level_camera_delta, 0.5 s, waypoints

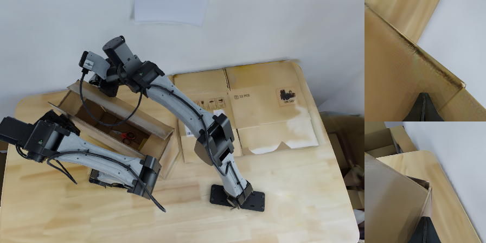R -284 683 401, -85 51 12, 15 1 99, 0. L -355 695 277, -17 73 67, -60 -61 52, 0. Camera 970, 0 93 36, 100 0 0

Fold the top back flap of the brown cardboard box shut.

R489490477500495502500 L504498504503502499500
